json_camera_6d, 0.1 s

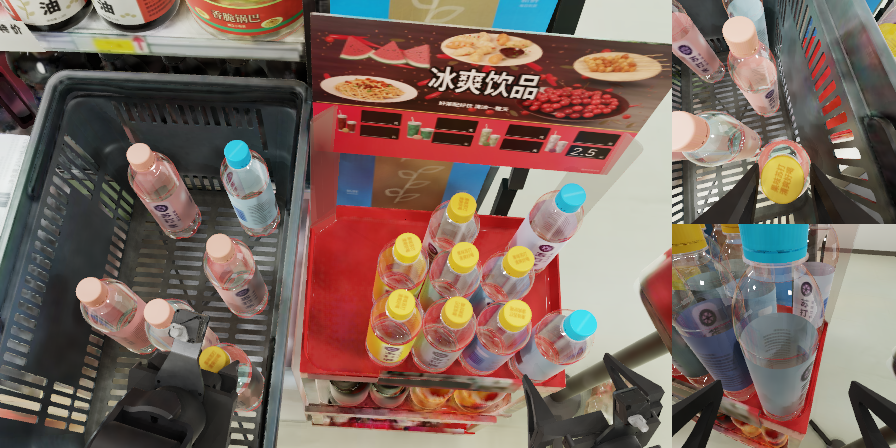R 271 175 752, -24 -70 67, 97 -22 11, 99. L -127 148 679, 21 -28 94, 96 25 -14, 39. Camera 870, 0 -40 -92
{"right": {"position": [0.271, 0.175, 0.752], "rotation": [-0.075, -0.677, -0.732, 0.969, -0.223, 0.108], "gripper": 0.099}, "left": {"position": [-0.127, 0.148, 0.679], "rotation": [0.197, -0.928, -0.318, 0.958, 0.251, -0.140], "gripper": 0.039}}

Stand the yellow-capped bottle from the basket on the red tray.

{"right": {"position": [0.271, 0.175, 0.751], "rotation": [-0.075, -0.677, -0.732, 0.969, -0.223, 0.108], "gripper": 0.099}, "left": {"position": [-0.129, 0.147, 0.678], "rotation": [0.198, -0.928, -0.317, 0.958, 0.252, -0.140], "gripper": 0.040}}
